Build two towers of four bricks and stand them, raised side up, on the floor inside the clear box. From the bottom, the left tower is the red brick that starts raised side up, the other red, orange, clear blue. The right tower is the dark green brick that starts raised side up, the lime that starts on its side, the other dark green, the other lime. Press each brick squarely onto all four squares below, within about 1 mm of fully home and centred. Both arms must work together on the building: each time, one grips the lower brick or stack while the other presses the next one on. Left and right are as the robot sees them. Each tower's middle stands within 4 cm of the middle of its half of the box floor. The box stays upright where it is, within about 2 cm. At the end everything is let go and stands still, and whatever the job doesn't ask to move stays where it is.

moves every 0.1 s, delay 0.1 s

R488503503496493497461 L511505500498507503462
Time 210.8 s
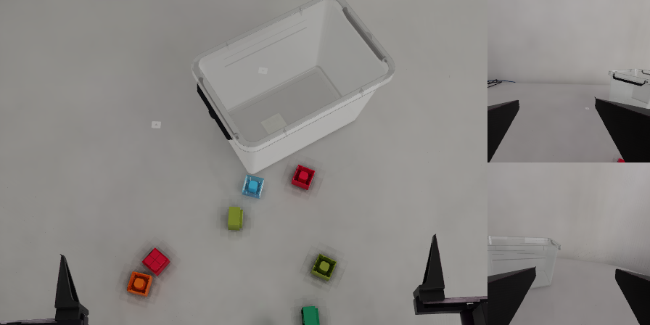C567 R576683299500499600599489500089 L428689295498505600600496502088

R478505505493487494461 L523510500495514506462
R472509506491484493474 L527514502493517507474
R471510505490484493493 L528515504492518507493
R471511502490484493500 L527514507492518507500
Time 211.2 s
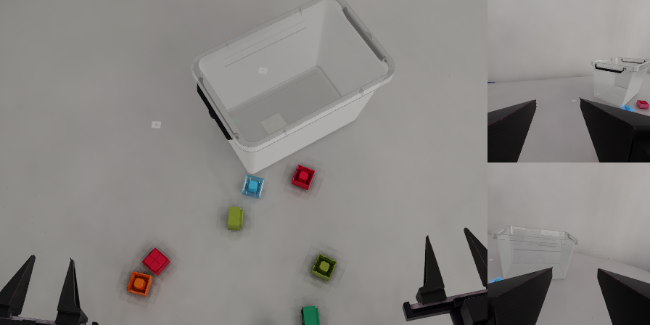C567 R568686300483508598597483518051 L437692296516511598599504484051

R471512499490483493500 L526515509492517507500
R472514496490483493500 L525518511491517507500
R473515495490484493500 L526519511490518507500
R474515492490484493500 L526519512489517507500
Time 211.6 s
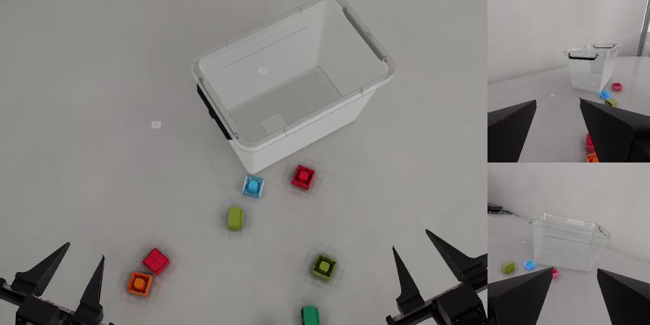C567 R557691299463521591588477541051 L447696299537520590591512460051

R474516490490483492500 L526518513490517507500
R476516489490483492500 L526516514491518507500
R476516488490483493500 L525516514491518507500
R477517487489483493500 L525515515491518507500
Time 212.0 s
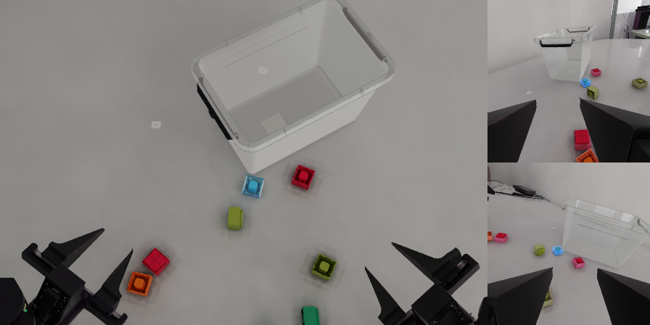C567 R547697294447536577574475563051 L457701304555534577577515438051

R478517486490483493500 L526515515491518507500
R478517486490483493500 L526515515491518507500
R478517486490483492500 L526514514492519507500
R478518485489483492500 L526514514492518507500
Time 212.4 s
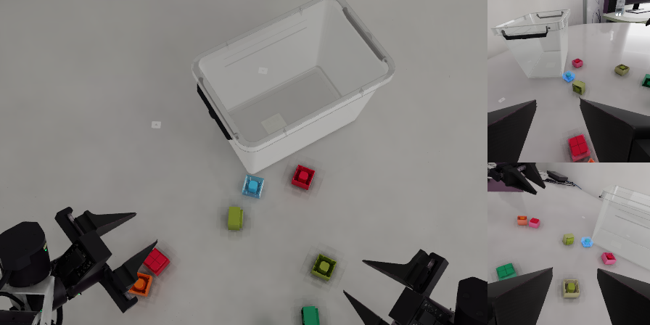C567 R539703288436550558555477580051 L466705310568546557558515420051

R478518485489483493500 L526514515492518507500
R478519485489483492500 L526513515492518507500
R478519485489483492500 L526513515492518507500
R478520484489482492500 L526514514492518507500
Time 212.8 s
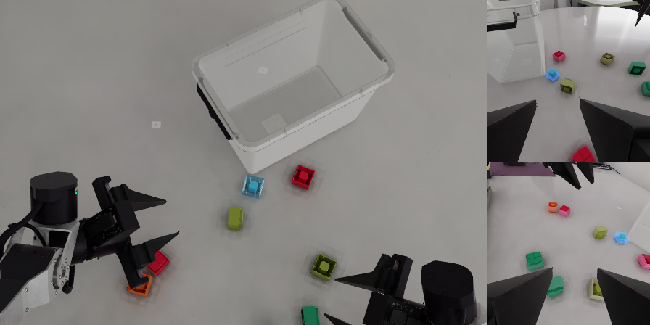C567 R531710282430562536533483593051 L475710315574558535535511407051

R479521485490482492500 L527515514492518507500
R480521486490483492500 L525516513493518507500
R483520488490485493500 L522515511494516506500
R487516491492489495500 L517513508495511504500
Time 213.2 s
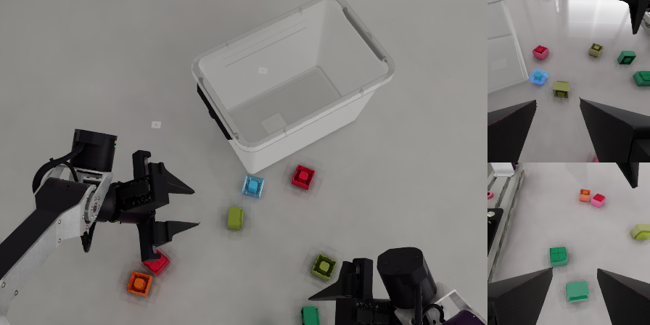C567 R525716277431571516513490599051 L482714320574566514513506401051

R491514495495493496500 L513513505496507503500
R493513497497495497500 L510512503497505502500
R494512498498496498500 L508512501498505502500
R495510498498496498500 L506510500499504501500
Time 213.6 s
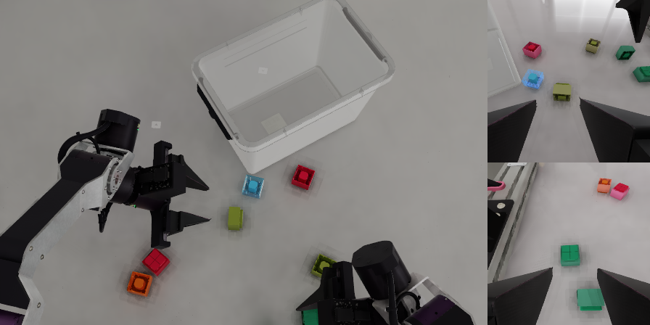C567 R521721274434575502501498600051 L488719323572569501501501400051

R496508498498497498500 L506509499499503501500
R495508499499497499500 L505508499498503501500
R495507500499497499500 L506507499498503502500
R496508499499497498500 L505508500499503502500
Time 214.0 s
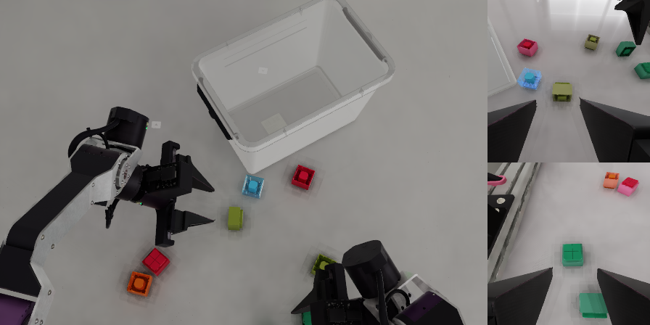C567 R520724273435576499498500600051 L489721323571570498497499400051

R497505499 L504505499
R498502500 L502503499
L501501499
L501501498
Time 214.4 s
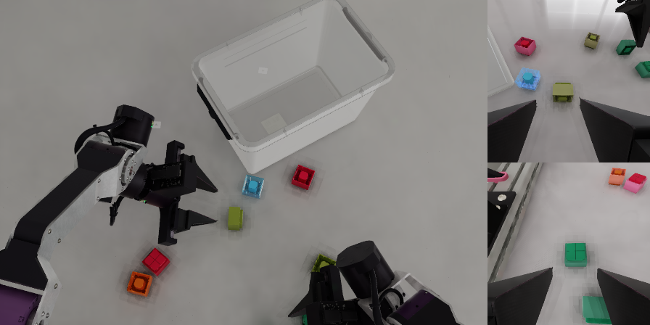C567 R519726272436577496496501600051 L490723324571570496496499400051

L501501498
L501501498
L501501498
L501501498
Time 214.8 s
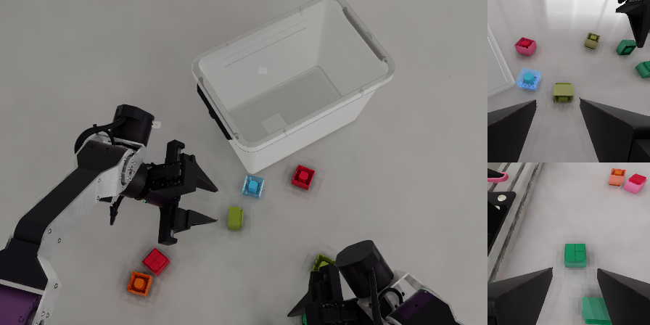C567 R519726272436577496496501600051 L490723324571570496495499400051

L501501498
L501501498
hold
hold
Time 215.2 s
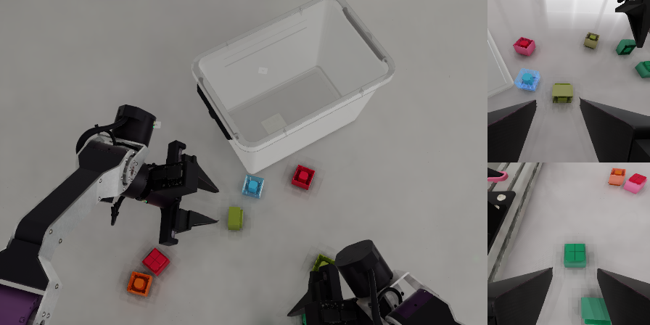C567 R519726272436577496495501600051 L491723323571571496495499400051

hold
R492509500 L508509497
R484518500500499500500 L516517494500501500500
R483523496 L520522492
R486525494497498499500 L519523492499502500500
R490520494497499499500 L514517495
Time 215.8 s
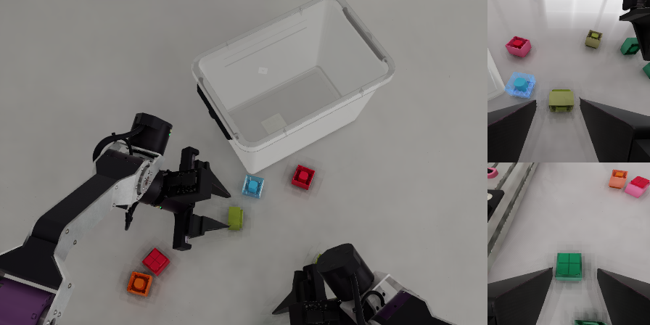C567 R512730274435576498494498600051 L496728322571571495494500400051

R494516495497500498500 L510513497
R498510496498500499492 L506508499499500500493
R499507497498500499492 L504505500500500500493
R500504498499500499460 L502503500500500500460
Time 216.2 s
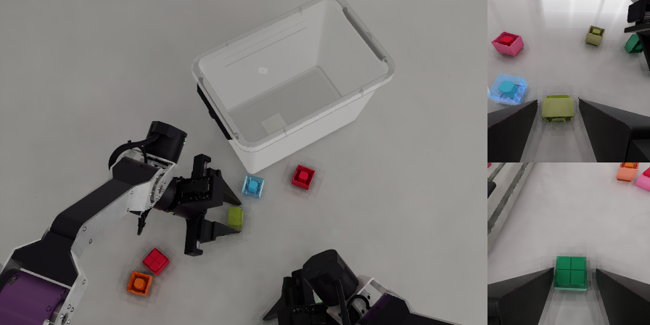C567 R510735273435576496493499600046 L500732321571571494493499400046

R501502498499501500460 L501501501500500500460
R501501498499501500469 L500500501500499500469
R501501498499501500470 L500501500500499500470
R502501498499500499470 L500501500500500500470
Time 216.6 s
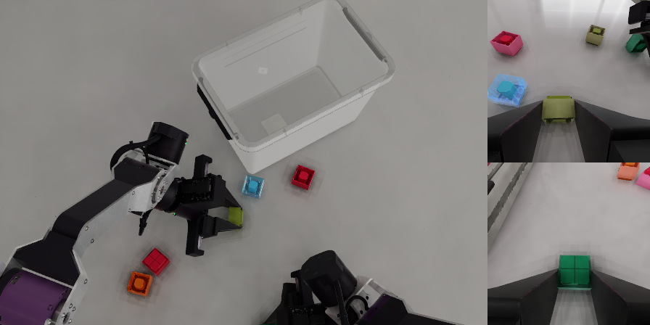C567 R509735273435576496493500600031 L500732321571571494493499400031

R504481500501500500490 L498480500501501499490
R506460503503499502490 L496461499502501499490
R504447511512497508490 L497447497509504495490
R500444519519496513490 L500441497516508491490
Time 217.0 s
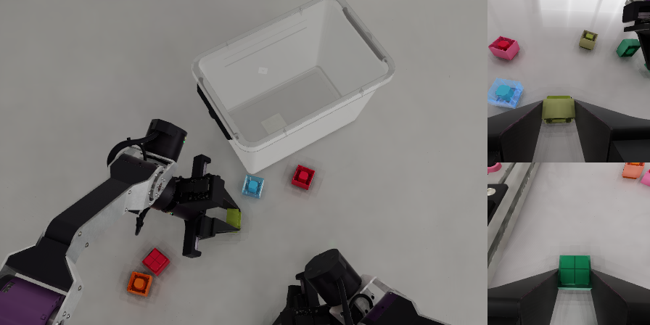C567 R512732271439579493492502600031 L499729319570571492492497400031

R502450519520496513490 L500444491517509490490
R503455518519496512490 L499448487516508491490
R504456520519496513490 L500450485516508490490
R505457521519495512490 L501449484516509490490
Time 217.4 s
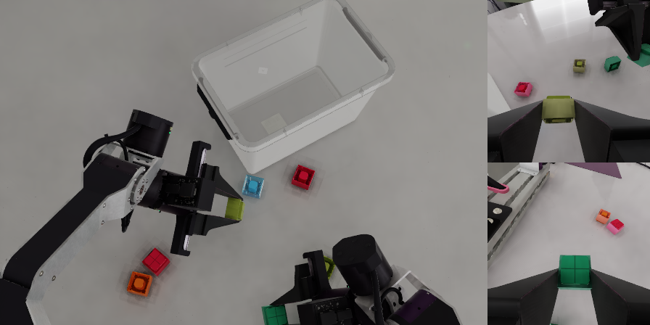C567 R511714278426566506485474595031 L500706316577563498479523405031

R505458522519496512490 L501450483516509491490
R505458523519496512490 L502450483516509491490
R505459522519496512490 L502450482516509490490
R506459523519496512490 L502451482516509490490
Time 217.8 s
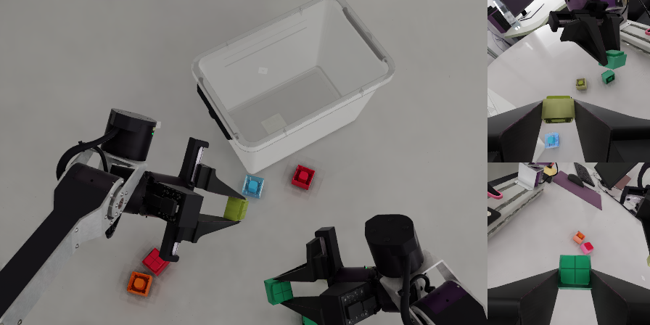C567 R512702284417554512482453587031 L501691311583555501473543414031

R506459522519496511490 L502451481516509491490
R506460522519496511490 L502451481516509491490
R506461522519496511490 L503450481517510490490
R506463522518496510490 L503450482517510490490
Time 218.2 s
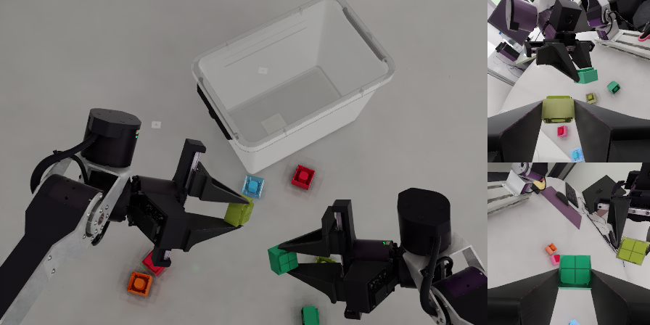C567 R513685293407533517487428568031 L502672303590544500468565431031

R506466522517495510490 L504451482516509491490
R506467522517495510490 L505450482516509491490
R506468523517496509490 L514458486514508492490
R505468523517495509490 L522466491512507493490
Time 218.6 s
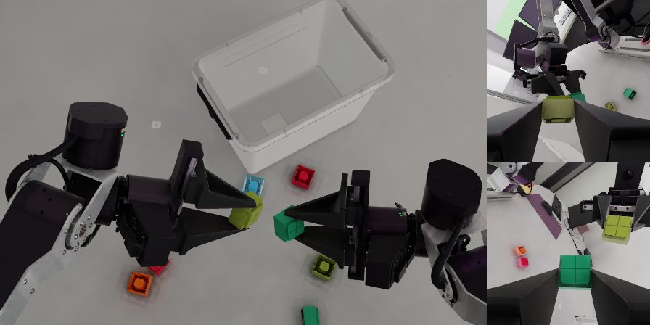C567 R514671301402515515494412548031 L504655297594535497468581450031

R503470521515495509490 L517482495507505495490
R501476519512496508490 L508494499502502498490
R500482515509497506490
R501491509505498503490
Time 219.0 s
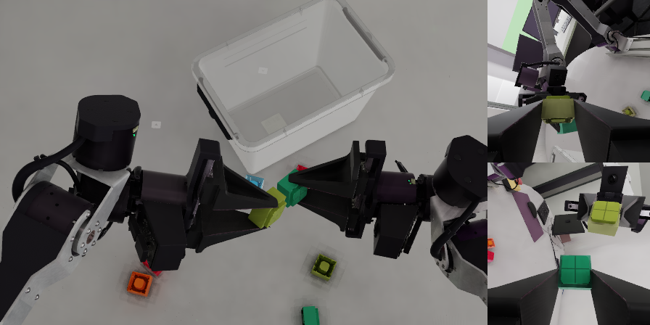C567 R514660308401500511503404528031 L509648295595531495470586459031

R497494507503499502490
R494494506503499502490
R493493505503499502490
R493495504
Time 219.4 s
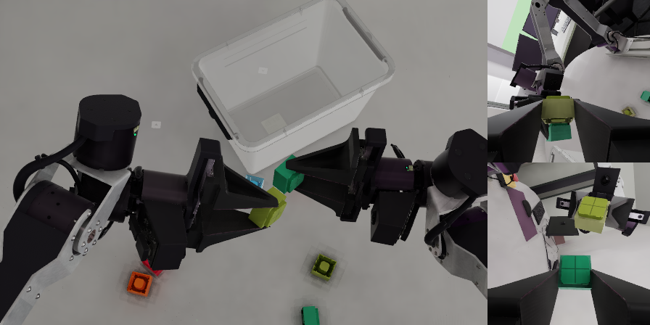C567 R513657310400496509506403523031 L509648295595531495470586459031

R493496503501499501490
R494496503502499501490
R494496503502499501490
R494496503501499501490
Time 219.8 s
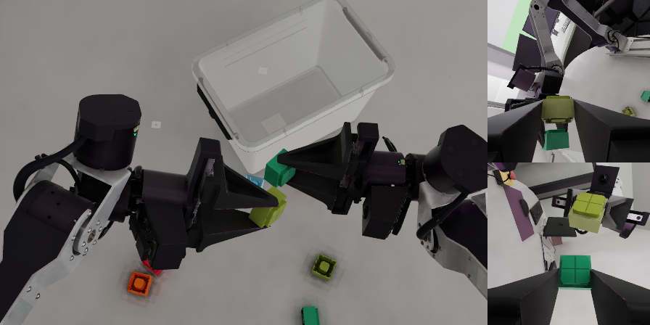C567 R510655312400494508507402519031 L509648295595530495470586459031

R496497502
R499499501
hold
hold
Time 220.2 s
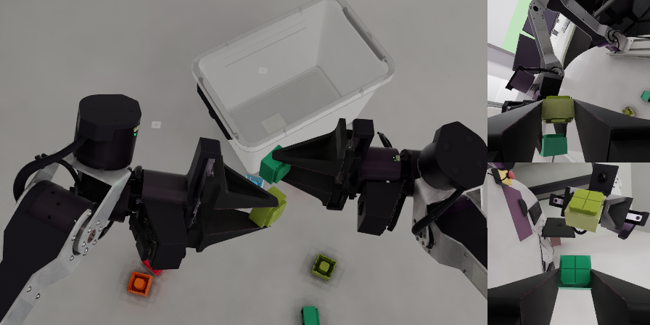C567 R509654312400494507508402518031 L509648295595530495470586459031

hold
L506503507
L512508514500500499490
L514511517
L514512515499501499490
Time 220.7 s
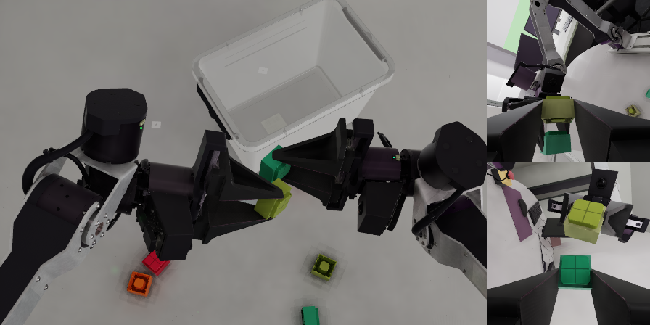C567 R509654312400494507508402519031 L512649299595529495471587459031

L512507512
L510503510
L506495506
L504490503
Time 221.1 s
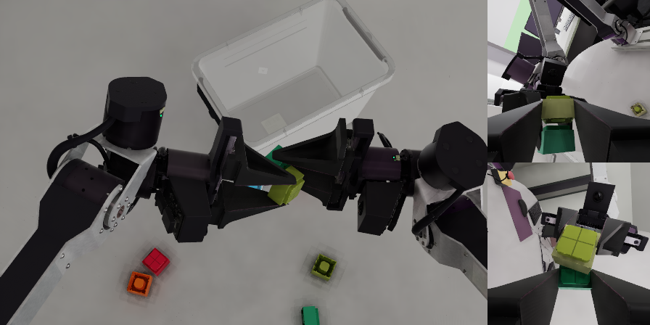C567 R509654312400494507508402519031 L515651304596529495472587459031

L502492501504500496490
L502494501510499491490
R499501498 L502499500513499488490
R498502497 L501500498514499488490
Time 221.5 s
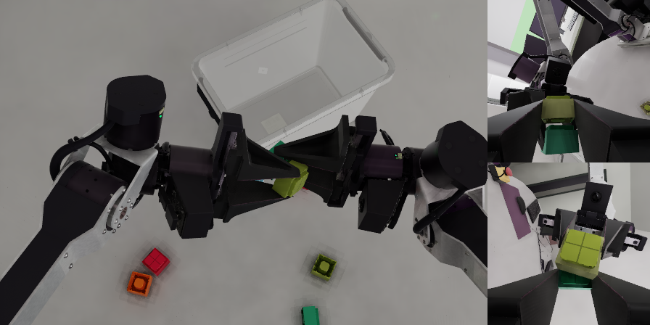C567 R510653313401493508509402517031 L516651305597523497478590463031

R498502497 L501502498512499490490
R498502497 L501503498509499492490
R499502498 L501505499507499493490
R499501499 L501505499506500495490
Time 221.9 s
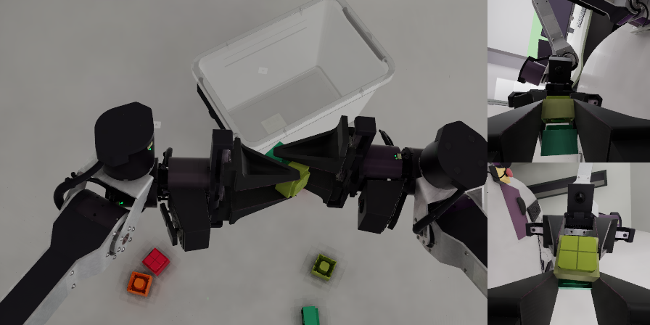C567 R509653313401493508508402517031 L517651305599512501489596476031

L501504499503500498490
L501502499
hold
hold
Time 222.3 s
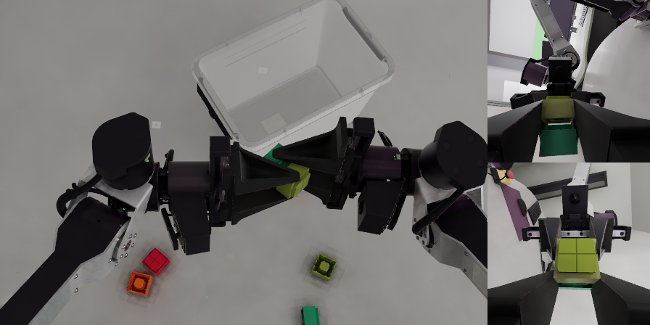C567 R509653312400493507508402518031 L517652305600507501493598481031

L500501502
L500502504
L500503507
L499503508500499501490
L498503508
L496503508499498501490
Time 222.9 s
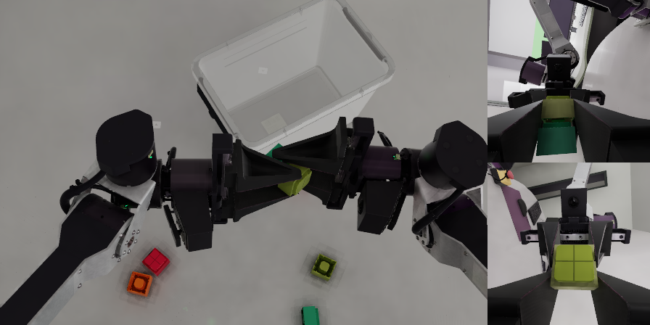C567 R509653312400493507508402518031 L518653306600507501493598481031

L495502506
L494502505
L493502505
L493502505
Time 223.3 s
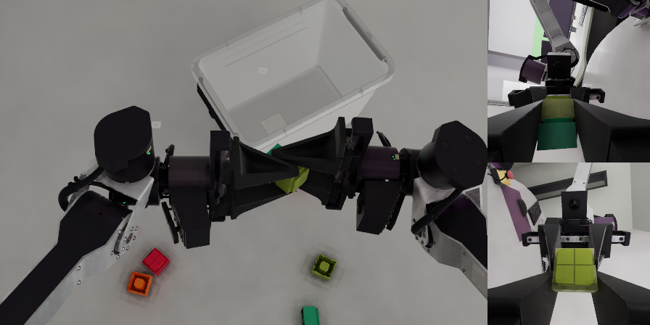C567 R509653312400493507508402519031 L517653307600508501493598481031

L492502506499497501490
L491501508499496501490
L491503513499496501490
L491504518499496500490
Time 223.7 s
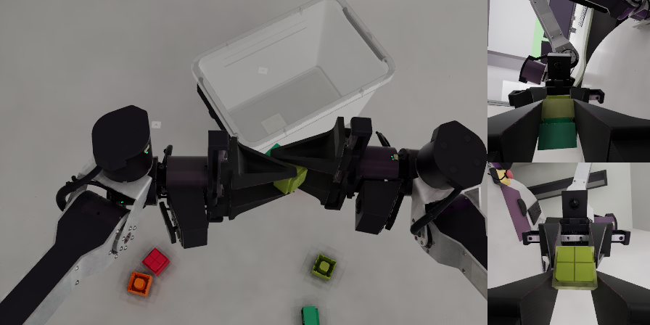C567 R509654313401493508508402519031 L516653307600508500492598480031

R501500498 L492505522499495501490
R501499497 L494508524499495501490
R500499496 L493506523499494501490
R500498495 L491507522499493501490
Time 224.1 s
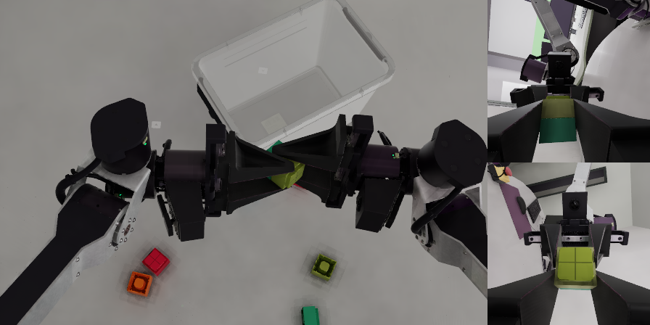C567 R509654314401494509508402520031 L516653308600507499493598479031

R499498494502497500490 L493504513500494501490
R499498493502497500490 L495503508500495501490
R499498493502497500490 L496501504501495501490
R499498494 L497500503501496500490
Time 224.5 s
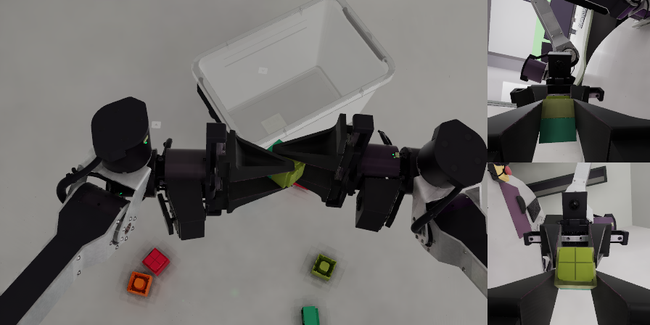C567 R509654314401493510508402520031 L516653309600507499493598480031

R499498495 L498499501501497500490
R499498496 L499499500
R500498496 L500498498501499500490
R500498497 L501498496
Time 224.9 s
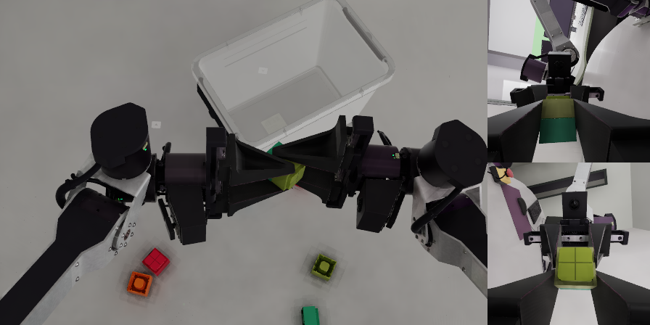C567 R509654313401494508508402519031 L516653308600507501493598480031

R500498498 L502498494
R500498498 L501497495
R500498499 L500497497
L500498497
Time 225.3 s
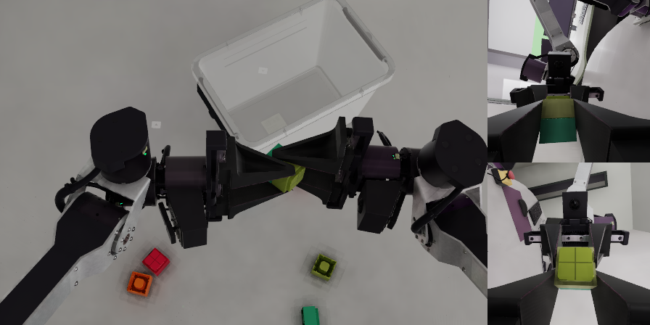C567 R509654313400494507508402519031 L516653307600508502493598480031

L500498497
L500498498
L500497498
L500497498
L500498498
L500498498
L500498498
L500498498
L500499498
L500499499
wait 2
L501499499500501500514
L501499499500501500514
L500500499500501500512
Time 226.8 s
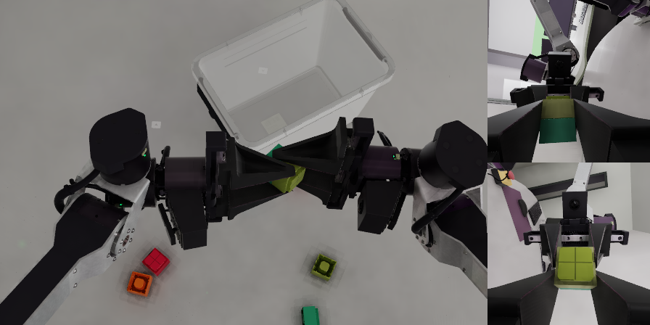C567 R509654313400493507508402518031 L516653307600508502493598481037

hold
hold
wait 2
L485504498498499501507
L471507496496498502507
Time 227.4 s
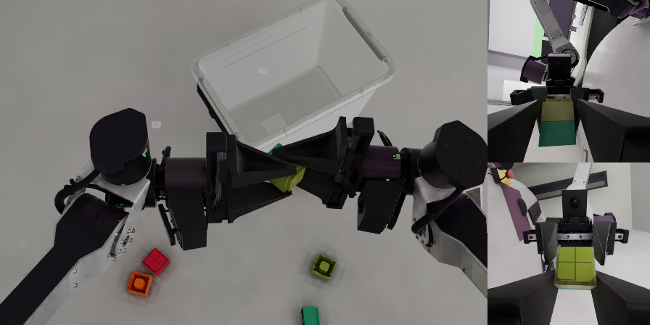C567 R509654313400493507508402518031 L516653306600508501493598481045

L468507496496496503500
L481514492491494505500
L492523485486492507500
L500529482484491509500
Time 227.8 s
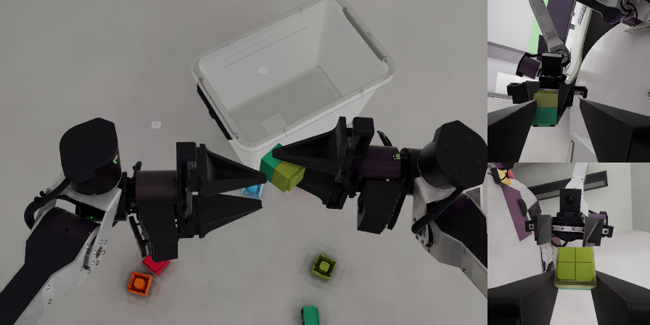C567 R509654313400493507508402518031 L507657304599513506490595471050

L505529479484492509500
L508529479484493509500
L509530480484493509500
L508531481483492509500
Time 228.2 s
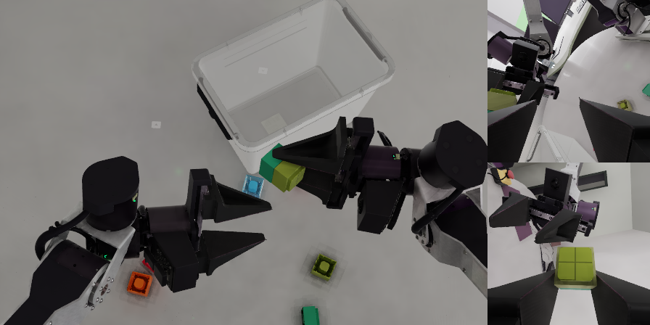C567 R509654313400493507508402518031 L509667299596524513485586451050

L508531481484493509500
L507532482484493509500
L507533483484493509500
L507534484483492510500
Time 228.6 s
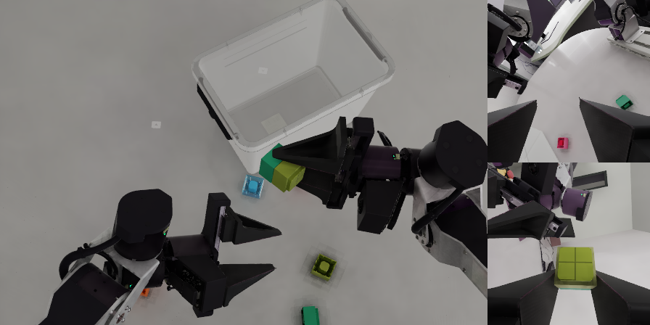C567 R509654313400493507508402518031 L512680293590540517484568428050

L507534485483493510500
L507536485483493510500
L506537486483492510500
L506538486483493510500
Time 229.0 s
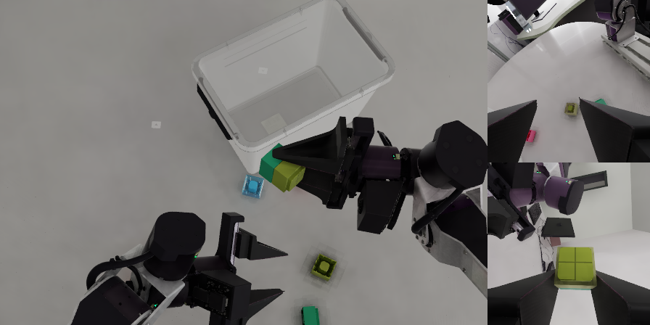C567 R509654313400493507508402518031 L515692288583553516487547413050

L505537486483493510500
L505538487483492511500
L505537487484492511500
L506536489484493510500
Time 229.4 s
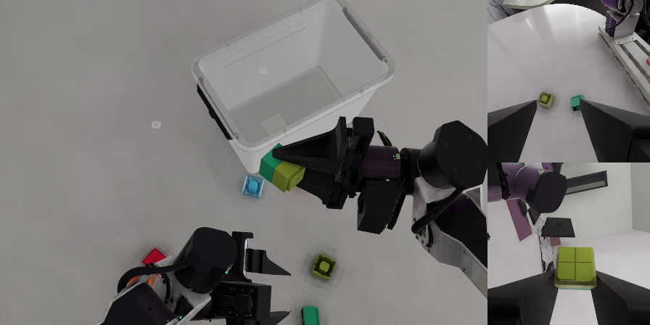C567 R509654313400493507508402518031 L517703284576564512493527404050

L505531491486494509500
L504525494490496507500
L504520496493497505500
L503517498495498503500
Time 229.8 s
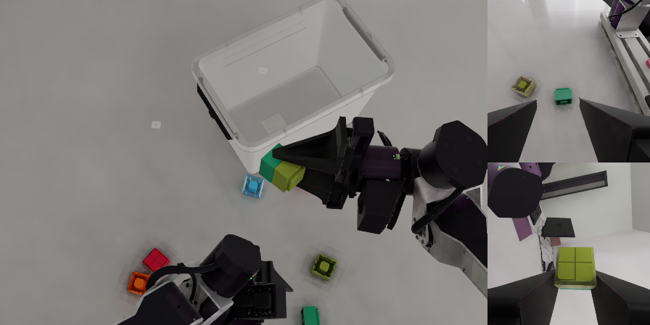C567 R509654313400493507508402518031 L519716280568573504500506400050

L503515498497499503500
L502513499498499502500
L503510499498499501500
L502509499498498501500
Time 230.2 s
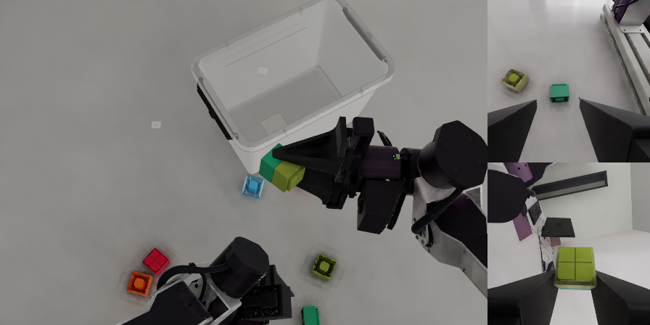C567 R509654313400493507508402518031 L520720279566575502502501400050

L502509499
L502509499498499502500
L501508499
L500505499
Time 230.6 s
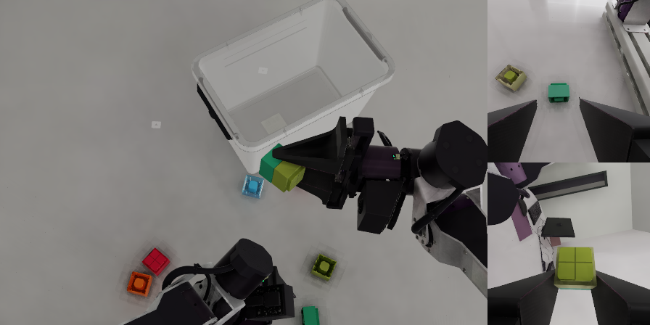C567 R509654313400493507508402518031 L520723279565576501503499400050

L500502500
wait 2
L508511500
L515520500500498500500
L517525499
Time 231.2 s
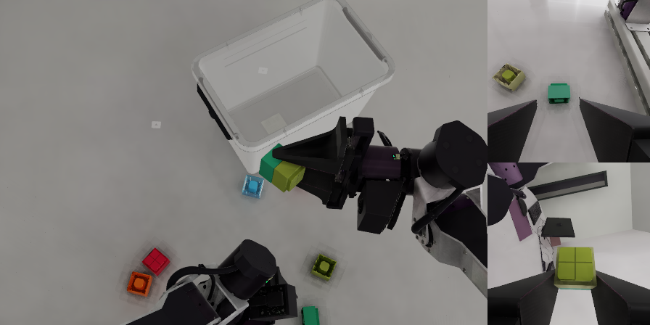C567 R509654313400493507508402518031 L522725279565576502504499400050

L516525499
L512519500
L509514500
L506508500500500501494
